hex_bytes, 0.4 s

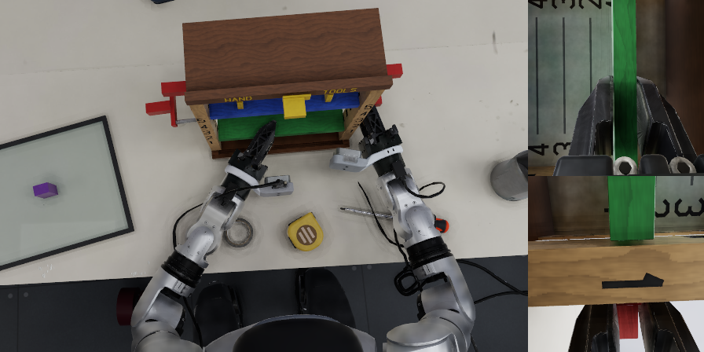R 168 759 258, -35 0 94, 0 -100 0, 16. L 12 759 214, 50 0 87, 0 100 0, 13. Camera 831, 0 99 17, 100 0 0

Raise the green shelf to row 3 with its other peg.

7327FB7C47FD7F57FEFFF80B8058007F5808808FFF
